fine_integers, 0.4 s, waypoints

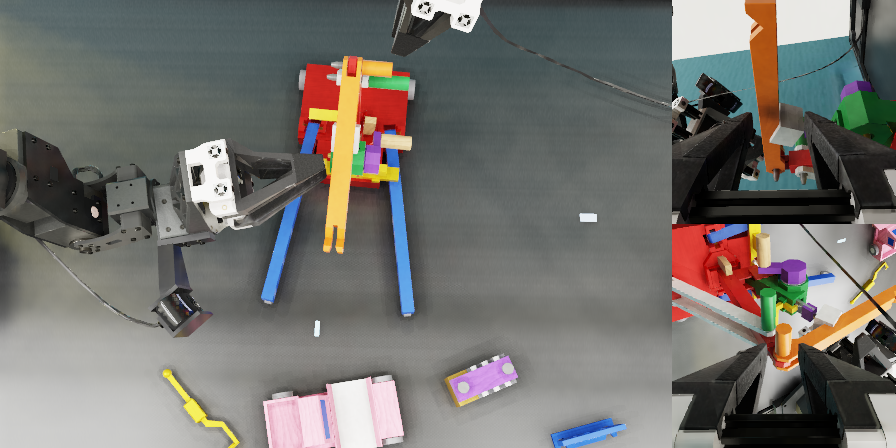R 178 -52 207, -45 30 -84, -88 3 48, 21. L 72 25 159, 20 -98 4, 15 -2 -99, 33. Camera -149 -10 780, 27 2 -96, 3 -100 -1
17767,-5156,20735,19363,-21445,-8158,2051,7231,2535,15946,-572,20170,-20805,3340

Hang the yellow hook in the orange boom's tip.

18286,-15092,22599,25122,-21322,-8340,2072,6762,3609,15309,-3095,21510,-21373,3440
